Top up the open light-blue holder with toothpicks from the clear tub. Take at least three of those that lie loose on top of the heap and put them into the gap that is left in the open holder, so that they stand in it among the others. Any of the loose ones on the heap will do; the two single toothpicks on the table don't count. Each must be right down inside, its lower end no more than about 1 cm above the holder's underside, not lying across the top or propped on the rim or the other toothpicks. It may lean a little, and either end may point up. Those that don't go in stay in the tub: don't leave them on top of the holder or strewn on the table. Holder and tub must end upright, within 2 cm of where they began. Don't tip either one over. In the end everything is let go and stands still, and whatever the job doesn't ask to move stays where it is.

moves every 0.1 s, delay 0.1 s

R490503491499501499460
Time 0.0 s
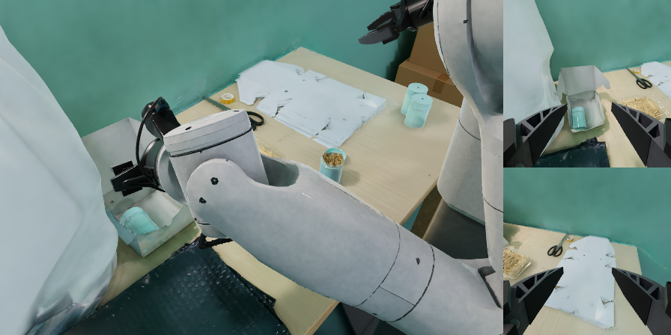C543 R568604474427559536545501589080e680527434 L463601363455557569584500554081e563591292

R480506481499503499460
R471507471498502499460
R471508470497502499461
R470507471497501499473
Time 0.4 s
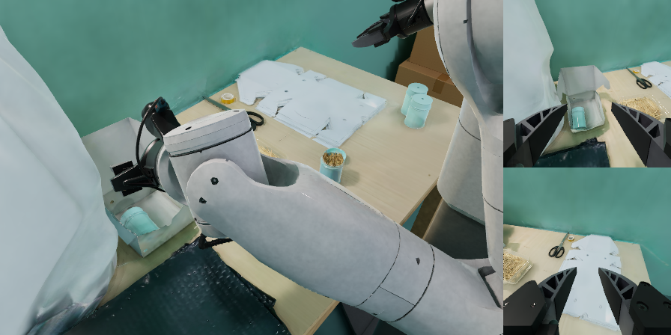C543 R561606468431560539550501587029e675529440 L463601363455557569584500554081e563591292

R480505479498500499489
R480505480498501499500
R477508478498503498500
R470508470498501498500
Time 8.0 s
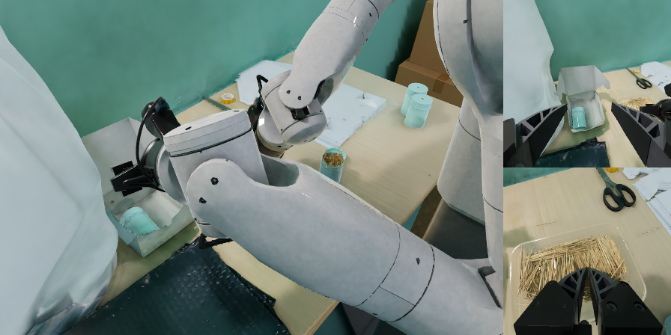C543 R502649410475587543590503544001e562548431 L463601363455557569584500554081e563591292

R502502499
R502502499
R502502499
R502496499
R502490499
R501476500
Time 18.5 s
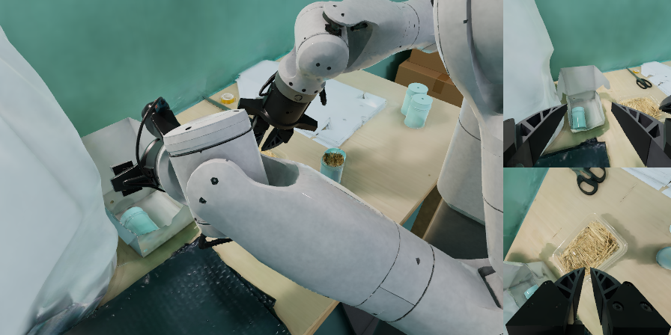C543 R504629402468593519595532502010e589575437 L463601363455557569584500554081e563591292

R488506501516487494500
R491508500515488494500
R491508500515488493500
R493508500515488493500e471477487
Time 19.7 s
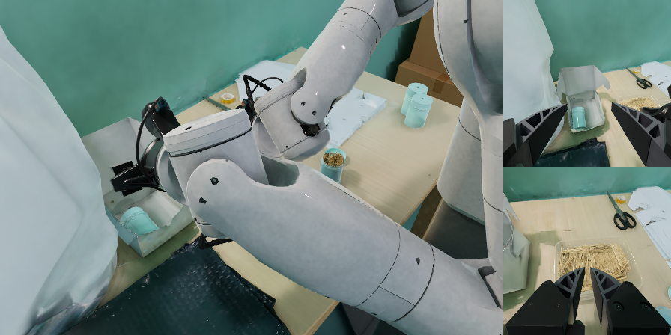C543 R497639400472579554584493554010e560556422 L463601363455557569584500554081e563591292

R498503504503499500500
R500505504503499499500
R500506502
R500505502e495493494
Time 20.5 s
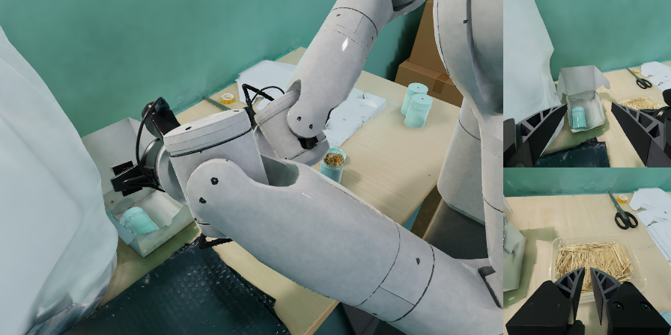C543 R497641401471577556583491555010e557551420 L463601363455557569584500554081e563591292

hold
R500500502
R500500502
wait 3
R500502501501500500500
R501504501
R501506500
R501506500
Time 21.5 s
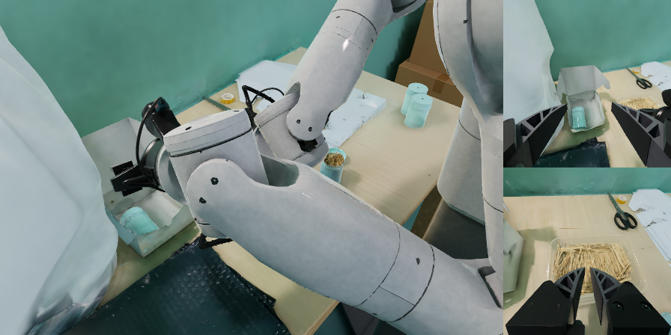C543 R497642402471577557583490555010e557551419 L463601363455557569584500554081e563591292

R500506500501500499500e496495494
R500506500e495494493
R498504501
R500504501
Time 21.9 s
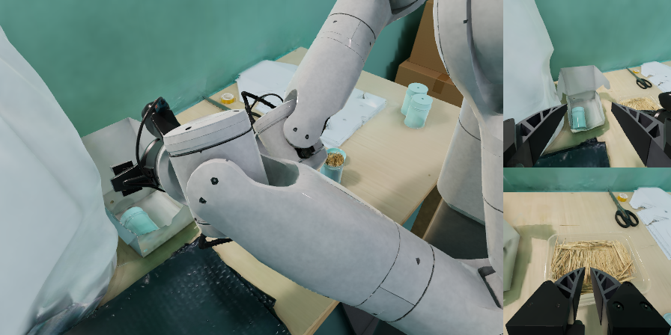C543 R497645402472576558583489555010e556551417 L463601363455557569584500554081e563591292

R501505500
R501506500
R501506500
R501506500
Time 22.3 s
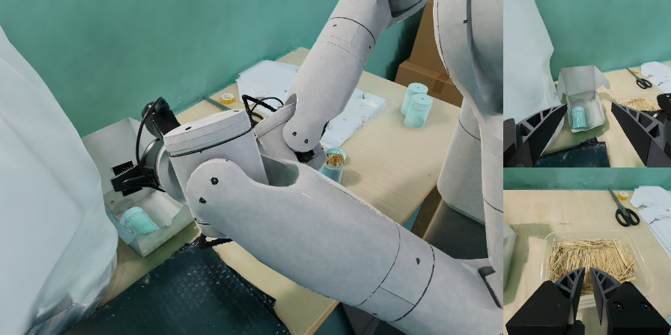C543 R497646403472576558583488555010e556552416 L463601363455557569584500554081e563591292

R500505500e498498497
R500505500e498497496
R499503500
R500504500
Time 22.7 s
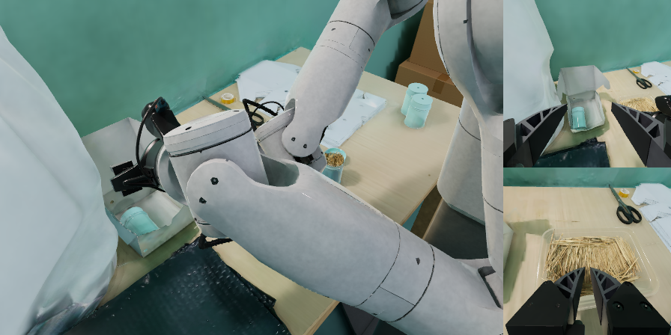C543 R497648403472576558583489555010e556552415 L463601363455557569584500554081e563591292

R501505499
R501504500
R501504500
R500500500
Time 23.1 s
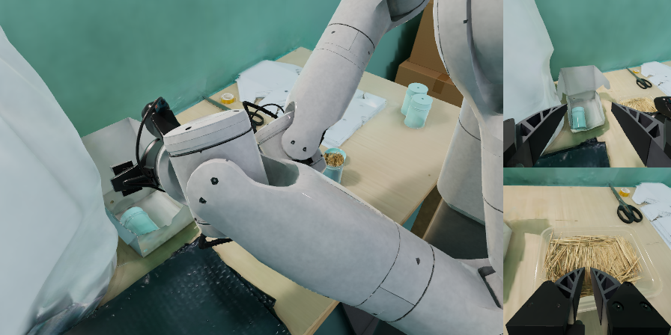C543 R497649403472576558583489555009e556553415 L463601363455557569584500554081e563591292

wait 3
R500502500
R500502500
R500502501500500500491
R501502500500500500491
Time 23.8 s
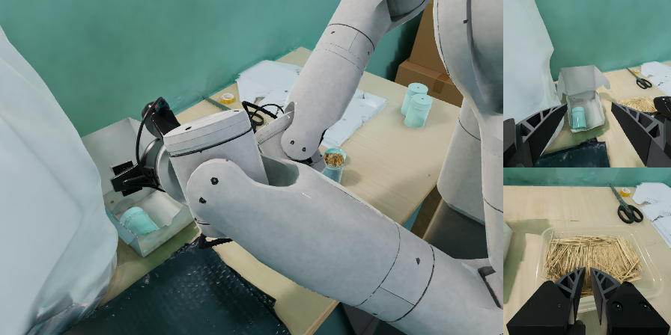C543 R497649403471576558583489555006e556553415 L463601363455557569584500554081e563591292

R502502500
R502502500
R502502500
R502502500
R501496500
R501490500
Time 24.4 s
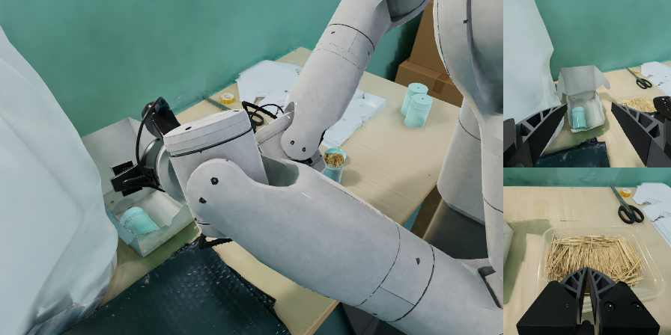C543 R497649403471576558583489555000e556552415 L463601363455557569584500554081e563591292

R498476499
R496467497
R496477497
R499492498
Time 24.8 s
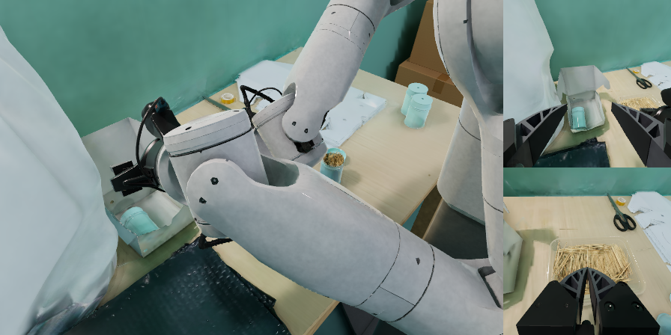C543 R496640402472576558583488555000e555547417 L463601363455557569584500554081e563591292

hold
hold
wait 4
R500496500496503501500
R501492500492506502500
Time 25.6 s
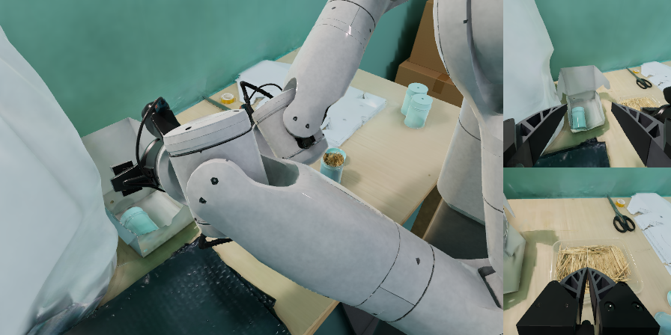C543 R497639402472577557583490554000e555545420 L463601363455557569584500554081e563591292

R504487502487509503500
R508485502484510504500
R512484504484511504500e514483534
R516485503484511504500e517483534
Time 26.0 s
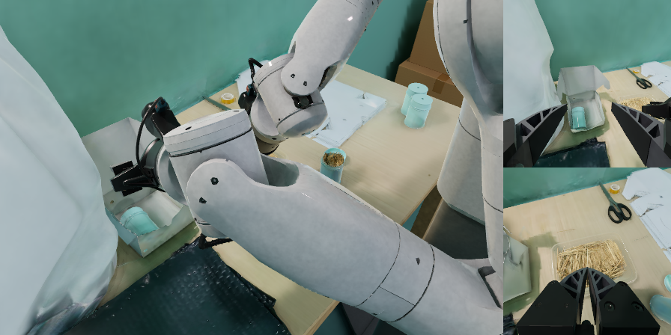C543 R499635402475585546590502544000e559543429 L463601363455557569584500554081e563591292

R517484505484511504500
R521486506484511504500
R522487506484511504500
R524489505483511503500
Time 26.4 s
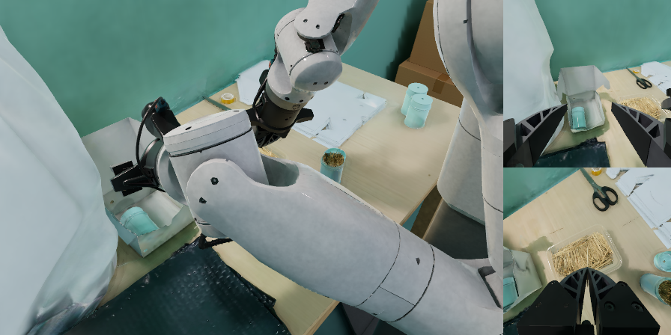C543 R507629404476593529595516527000e569540443 L463601363455557569584500554081e563591292

R525490506483512504500
R526490506483512504500
R526492505483511503500e556527523
R525492506484512504500e559531516
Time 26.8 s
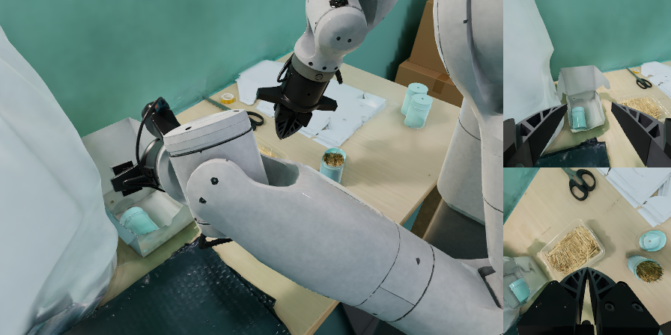C543 R516624406475596510597525507000e587544455 L463601363455557569584500554081e563591292

R525493505483512504500
R524493506483512504500
R522495507483512504500
R522496506484511503500e558522495
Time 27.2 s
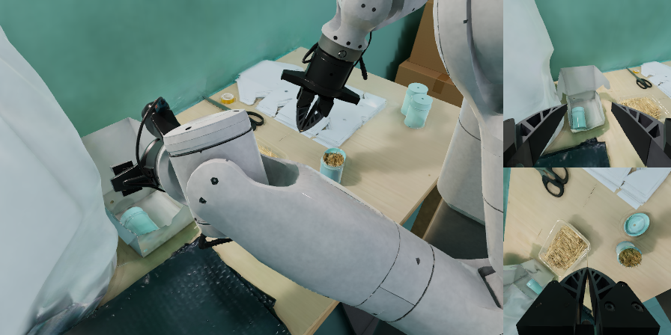C543 R526621408469595492594529484000e610554460 L463601363455557569584500554081e563591292

R520496506484511503500e556522490
R518496505483512504500
R516498506484512504500
R516500505484512503500
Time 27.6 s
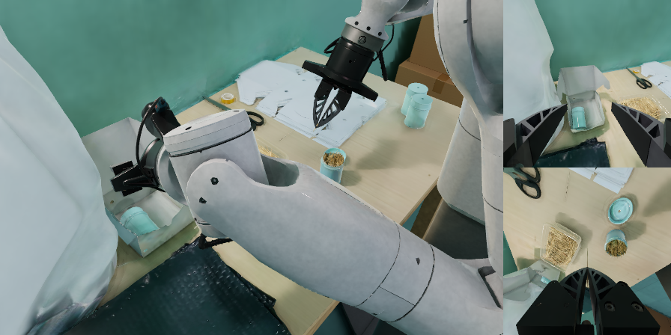C543 R533620409462589475589527462000e631560456 L463601363455557569584500554081e563591292

R514500504484512503500
R512500504484512504500
R509501503484512504500
R507502502483513504500e528532451
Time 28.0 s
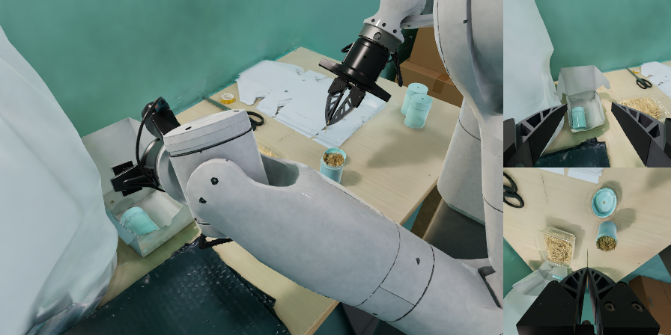C543 R539619410452578461579520441000e649570443 L463601363455557569584500554081e563591292

R505504502483513504500e522532448
R504505503483513504500
R502506502483512504500
R501506501484512503500e503524449
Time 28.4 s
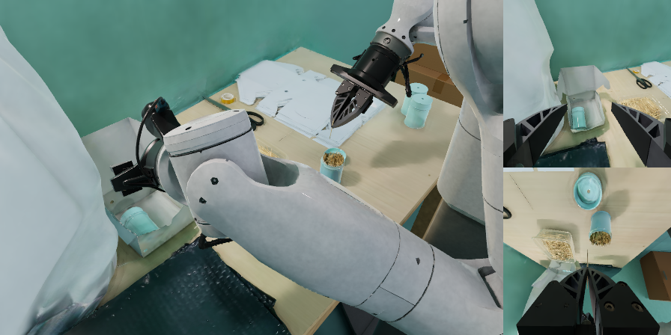C543 R541621411442567454568510428000e657579427 L463601363455557569584500554081e563591292

R500504501489508502500e498519460
R499504501494504501500
R499505502497503501500
R500507500497502501500e494510478
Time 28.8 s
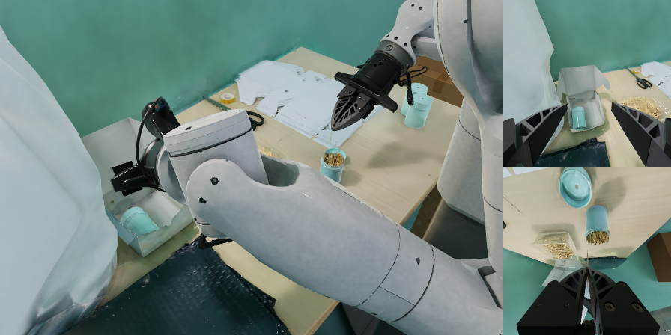C543 R541622411436559451561501421000e657585414 L463601363455557569584500554081e563591292

R501507499497502501500e491512474
R499504500497502501500
R500502500
Re497503493
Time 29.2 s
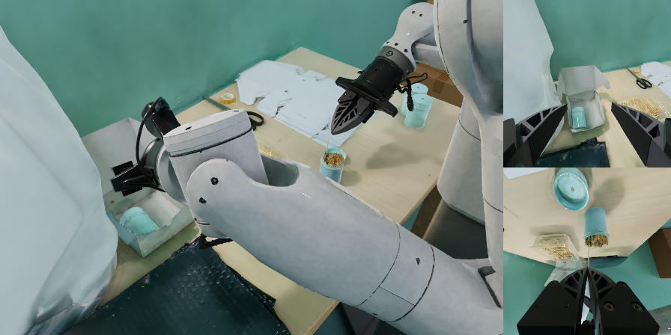C543 R541624411434557451560499420000e655588407 L463601363455557569584500554081e563591292

Re497503494
hold
hold
hold
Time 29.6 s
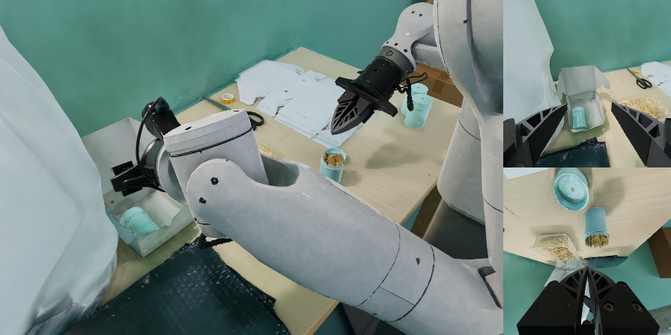C543 R541624411434557450560499420000e654589406 L463601363455557569584500554081e563591292

hold
hold
R500500500502496498514
R500499500504492496512
R499498500506487494509e481503525
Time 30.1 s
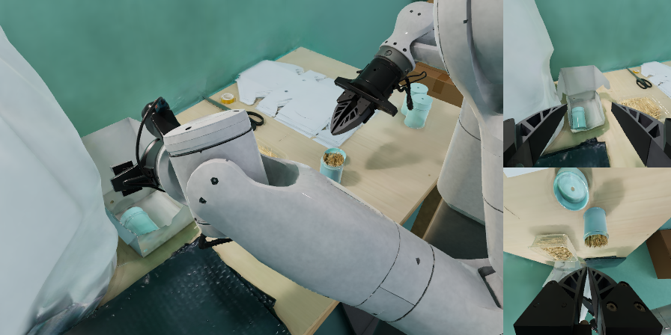C543 R541624411438560449564499423011e651589410 L463601363455557569584500554081e563591292

R499498499507484492500e477501532
R497497499508483493500
R498498498509482493500
R497499497509482494500
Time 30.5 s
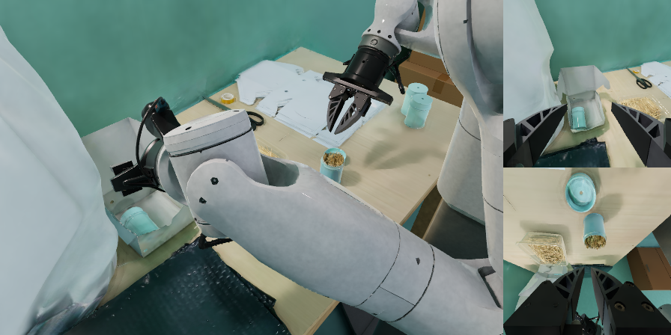C543 R541623410456570443578499438012e644589421 L463601363455557569584500554081e563591292

R496499497509483495500e476485541
R497500497509482495500e476481542
R499502499510482494500
R497501497509482496500
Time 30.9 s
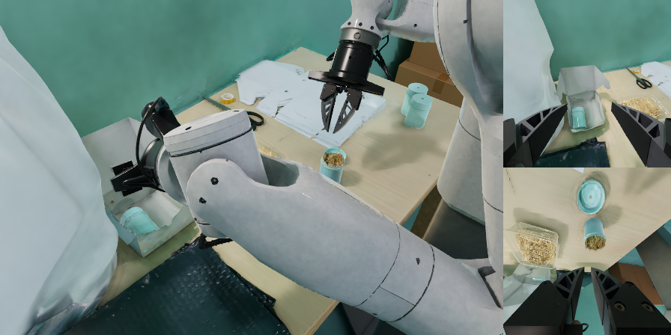C543 R539622409478580444592499462012e632582437 L463601363455557569584500554081e563591292

R496501497509482497500
R497502497510482497500e470473531
R497502498510481497500
R497502498510481498500
